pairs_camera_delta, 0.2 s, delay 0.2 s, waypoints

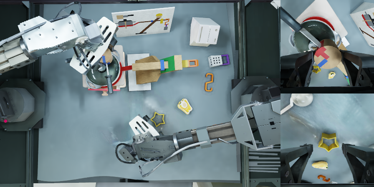R 51 124 778, 18 -11 98, -65 -76 3, 56. L -107 -111 621, 5 4 100, 57 -82 0, 44. Camera 848, 1 -5 -100

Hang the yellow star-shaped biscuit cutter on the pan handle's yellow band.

R: position x=+0 y=+0 z=+0 rotation rx=+0.1 ry=-0.2 rz=+0.0 grip=+1 | L: position x=-1 y=+1 z=+5 rotation rx=+0.6 ry=-0.3 rz=+0.3 grip=-44
